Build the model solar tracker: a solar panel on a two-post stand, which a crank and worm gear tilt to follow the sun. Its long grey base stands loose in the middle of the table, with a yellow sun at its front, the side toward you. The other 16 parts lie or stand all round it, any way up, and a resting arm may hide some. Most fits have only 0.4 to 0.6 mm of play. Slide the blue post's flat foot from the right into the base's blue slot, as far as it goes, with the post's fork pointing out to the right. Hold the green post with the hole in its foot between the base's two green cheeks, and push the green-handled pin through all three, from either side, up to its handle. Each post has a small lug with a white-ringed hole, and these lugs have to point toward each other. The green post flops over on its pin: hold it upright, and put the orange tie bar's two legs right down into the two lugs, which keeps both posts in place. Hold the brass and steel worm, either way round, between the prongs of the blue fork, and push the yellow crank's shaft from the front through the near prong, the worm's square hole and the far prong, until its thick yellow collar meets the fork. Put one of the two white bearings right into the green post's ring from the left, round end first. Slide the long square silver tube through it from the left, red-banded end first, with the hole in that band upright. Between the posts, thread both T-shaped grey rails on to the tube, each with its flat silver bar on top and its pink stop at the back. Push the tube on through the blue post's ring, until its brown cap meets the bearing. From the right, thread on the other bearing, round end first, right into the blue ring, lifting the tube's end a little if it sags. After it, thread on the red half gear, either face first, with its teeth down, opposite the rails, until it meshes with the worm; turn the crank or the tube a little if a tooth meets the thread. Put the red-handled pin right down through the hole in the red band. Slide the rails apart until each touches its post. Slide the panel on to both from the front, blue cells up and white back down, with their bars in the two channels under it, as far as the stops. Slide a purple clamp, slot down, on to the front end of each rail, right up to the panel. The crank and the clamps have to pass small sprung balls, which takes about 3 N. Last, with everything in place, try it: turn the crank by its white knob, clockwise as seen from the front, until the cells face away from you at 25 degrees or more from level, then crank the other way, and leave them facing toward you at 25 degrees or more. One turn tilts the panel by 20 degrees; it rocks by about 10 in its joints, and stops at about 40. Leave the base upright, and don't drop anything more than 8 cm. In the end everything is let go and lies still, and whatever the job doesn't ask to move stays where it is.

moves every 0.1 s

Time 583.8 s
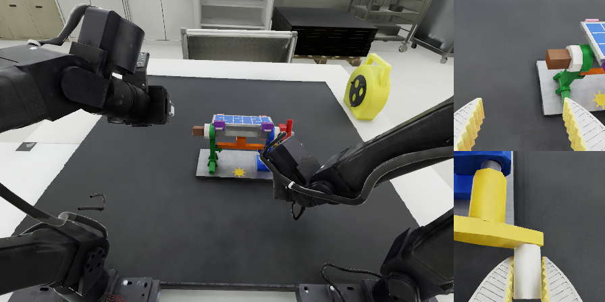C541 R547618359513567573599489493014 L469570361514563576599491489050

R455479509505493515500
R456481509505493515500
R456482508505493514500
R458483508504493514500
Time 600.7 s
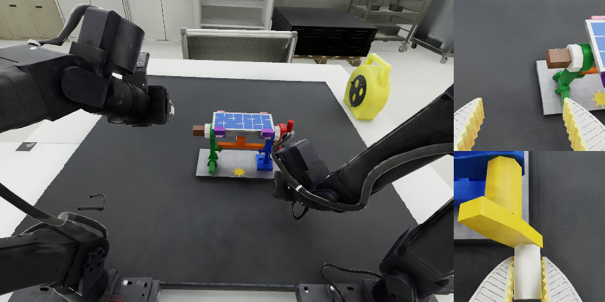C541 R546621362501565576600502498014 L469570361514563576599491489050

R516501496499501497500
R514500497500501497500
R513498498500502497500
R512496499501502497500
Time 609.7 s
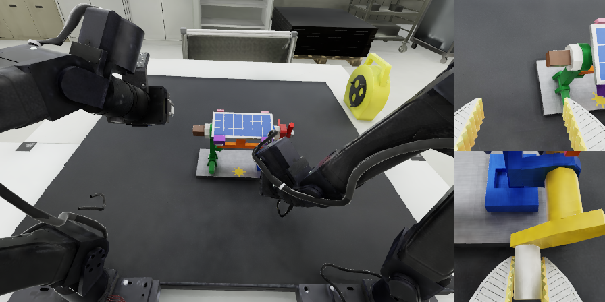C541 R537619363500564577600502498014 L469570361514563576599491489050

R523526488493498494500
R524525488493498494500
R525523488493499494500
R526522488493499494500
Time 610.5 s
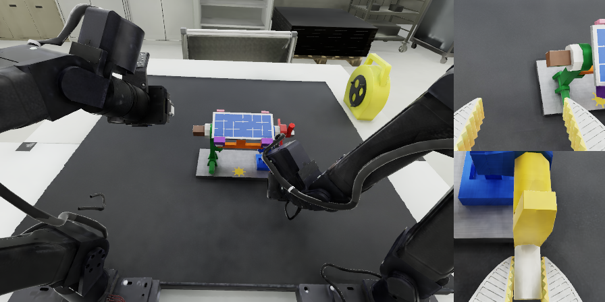C541 R543622363501565576600501498014 L469570361514563576599491489050

R524513488495499496500
R521513488495499496500
R518511489495499497500
R517509490496499497500
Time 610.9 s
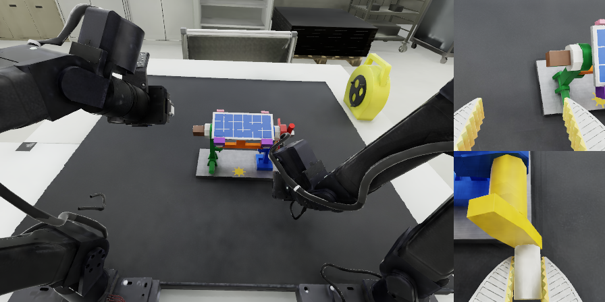C541 R545621363501565576600501498014 L469570361514563576599491489050

R518507490496499498500
R516508490496499497500
R514507491496499498500
R512506493496499498500
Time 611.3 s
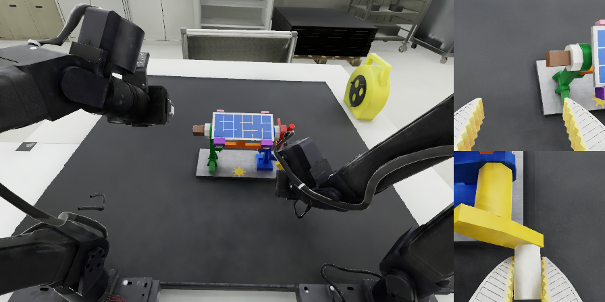C541 R547620363501565576600501498014 L469570361514563576599491489050

R511504494497499498500
R509502495497499499500
R508501496
R507500496
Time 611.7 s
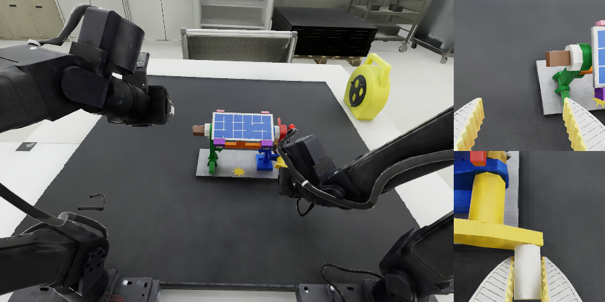C541 R548618362501565576600501497014 L469570361514563576599491489050

R505499497498499500500
R503499497
R502498497
R502500497
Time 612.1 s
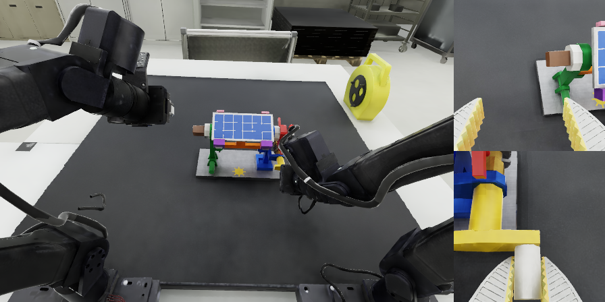C541 R549616362501565576600501497014 L469570361514563576599491489050

R501500498499499500500
R500499498
R500497498
R500495498
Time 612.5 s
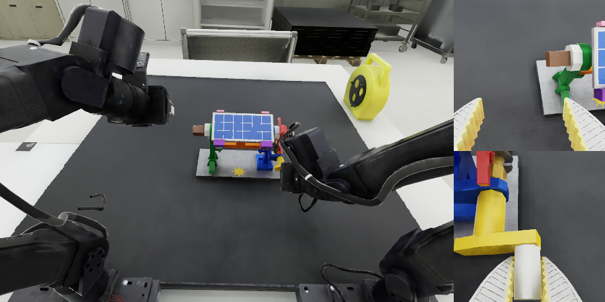C541 R549614362501565576600501497014 L469570361514563576599491489050

R499496498
R498496498499501499500
R498497498
R499499498
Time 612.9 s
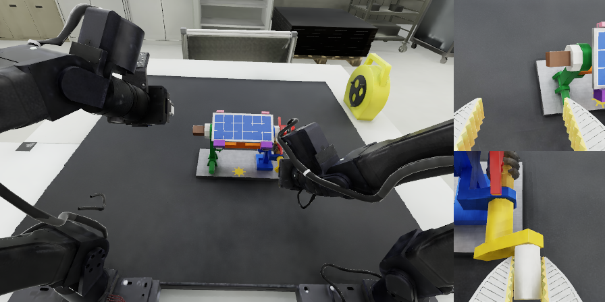C541 R547612363502565576600501497014 L469570361515563576599491489050

R498500498
R497501498
R495501498
R495503498
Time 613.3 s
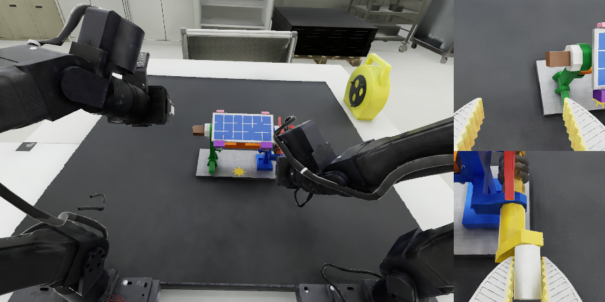C541 R545610363501564577600502498014 L469570361515563576599491489050

R495504498
R496506498497501498500
R497506498497500498500
R496508498
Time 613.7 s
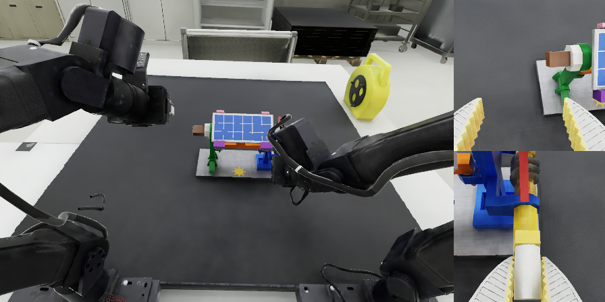C541 R543609363501565576600502497014 L469570361515563576599491489050

R495509497
R493510497
R495510497
R496512497497500498500
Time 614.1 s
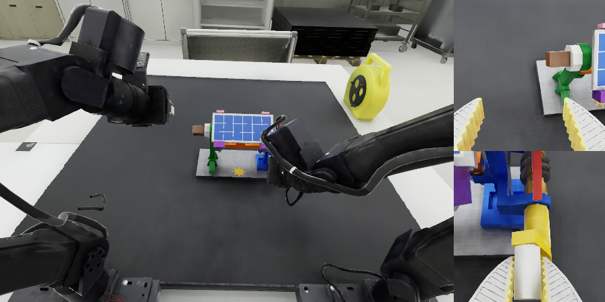C541 R540610363501565576600502497014 L469570361515563576599491489050

R496513496497499498500
R496515496497499498500
R497516495497499498500
R499517495496499498500
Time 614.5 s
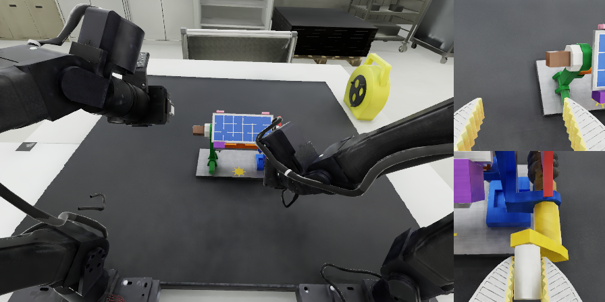C541 R539611363502564577600501497014 L469570361515563576599491489050

R501519494496499498500
R502520493495499497500
R504522492495499496500
R505522492495499496500
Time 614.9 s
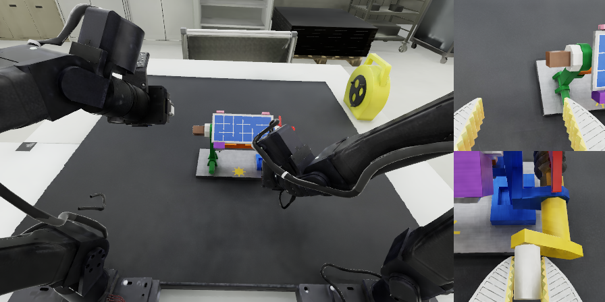C541 R537612363501564577600501497014 L469570361515563576599491489050

R505518493496499497500
R504514495496500498500
R504512496497500498500
R502509498498500499500
R501507499
R500505501499500500500
R499504502
R499504501
R499504501
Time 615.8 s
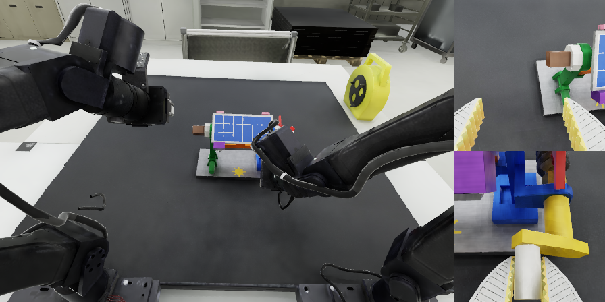C541 R537613363501564577600502497014 L469570361515563576599491489050

R499504501
R499504501
R499504501
R499504501
R499504501
R499504501
R500509497497498499500 L502488500498501500500
R501514492494497498500 L505477500495501500500
R501514492494497498520 L510463510493503499493
R501513492495497498520 L515462520491504498493
